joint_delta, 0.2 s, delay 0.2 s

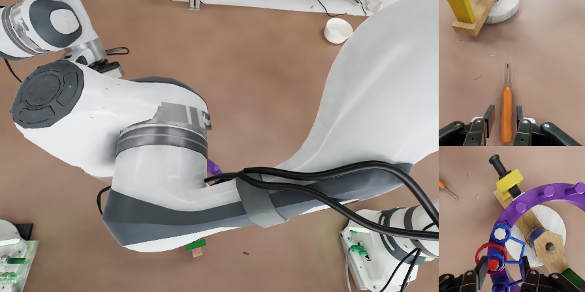R joints 59 27 24 -96 -15 117 109, 127 107 180, 4 -8 -100, -36 -93 6, 49. L joints -5 24 -22 -125 -23 125 142, 363 233 61, -51 -27 -82, -47 88 0, 32. Camera -3 7 706, 38 -11 -92, -4 -99 10

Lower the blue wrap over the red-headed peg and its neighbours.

R505520498522495489500460
